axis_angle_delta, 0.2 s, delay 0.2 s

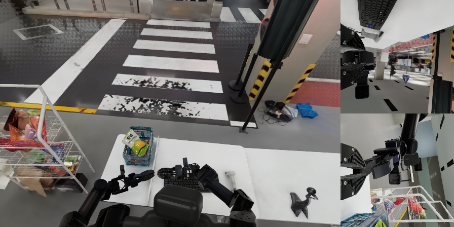R 390 114 230, -10 99 -12, 99 8 -13, 9. L 387 165 232, 44 -90 -7, 12 -2 99, 24. Camera -101 31 1332, 69 3 -72, 6 -100 2

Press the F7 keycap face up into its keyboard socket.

right position: 1.4 -5.2 -1.2; rotation: -0.97 -0.25 0.07 11.3; gripper: 0.0
left position: -0.1 2.0 -0.1; rotation: 0.99 -0.09 -0.07 3.9; gripper: 2.3
